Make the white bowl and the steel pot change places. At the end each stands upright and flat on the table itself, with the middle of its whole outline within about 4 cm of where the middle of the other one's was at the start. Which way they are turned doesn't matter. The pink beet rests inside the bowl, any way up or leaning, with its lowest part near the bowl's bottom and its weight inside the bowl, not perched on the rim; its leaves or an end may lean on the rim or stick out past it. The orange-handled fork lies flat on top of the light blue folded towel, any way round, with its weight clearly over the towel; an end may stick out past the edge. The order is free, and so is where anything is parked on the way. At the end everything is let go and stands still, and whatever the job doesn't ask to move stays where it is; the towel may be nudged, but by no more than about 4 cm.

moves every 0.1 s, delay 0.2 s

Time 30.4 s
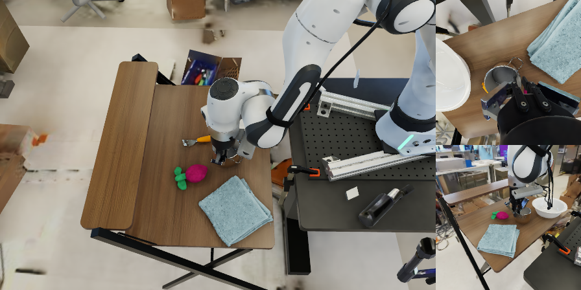C558 R503756392500600500469500405014e583607406

R500501500500500500495
R501501499500500500495
R501501500500500500495
hold
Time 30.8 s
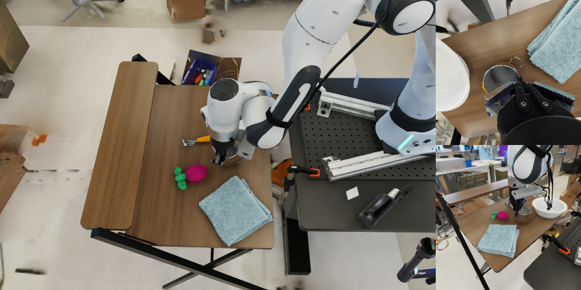C558 R503756392500600500469500405006e584607406

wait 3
R501492500
R501484500
R501473500
R501462500
R502458500
R506459501
R509468501
R511477501
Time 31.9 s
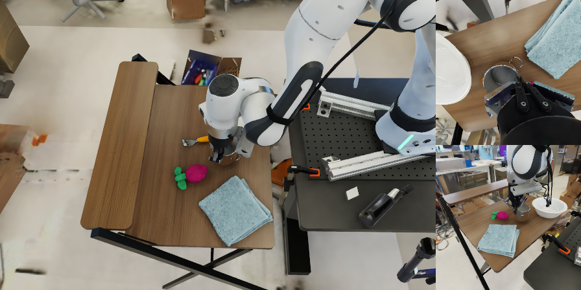C558 R500749391498600500469499405006e585605406

R512484501500500497495
R512487501500500497495
R512488501500500497495
R511487501
